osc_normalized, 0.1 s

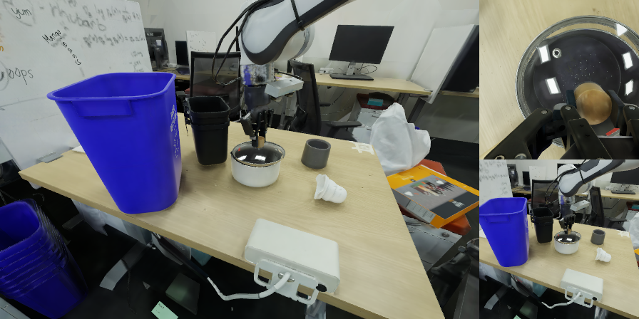R 713 54 127, -12 -1 -99, -18 98 1, 37. Camera 333 447 397, 65 -54 -53, -63 -78 2

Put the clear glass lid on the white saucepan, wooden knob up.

[0.015, -0.001, -0.003, 0.000, 0.000, 0.000, 1.00]
